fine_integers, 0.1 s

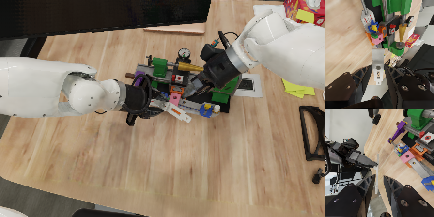R 421 -46 249, -31 67 -67, 52 -47 -71, 20. L 399 24 220, 32 -68 -66, 68 -31 66, 28. Camera 81 -15 802, 47 6 -88, 13 -99 0
42073,-4556,24894,-21676,-8058,797,1972,39880,2358,21958,20346,10420,-383,2784

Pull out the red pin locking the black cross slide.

44585,-3837,23507,-22115,-8867,-670,2488,40284,3943,20447,19851,11567,-426,0
